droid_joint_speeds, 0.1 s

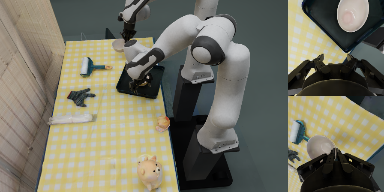R joints 26 3 -56 -144 27 149 -39, 433 -474 144, 19 12 -97, -83 -51 -22, 5. L joints -26 10 -13 -133 1 131 -23, 353 -51 116, -18 11 -98, -88 -47 11, 85. Camera 417 801 1142, -5 -61 -79, -100 8 0

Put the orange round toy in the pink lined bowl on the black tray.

[0.00, 0.00, 0.00, 0.00, 0.00, 0.00, 0.00, 1.00, 0.00, -0.20, 0.03, -0.30, 0.18, -0.02, 0.00, 0.00]
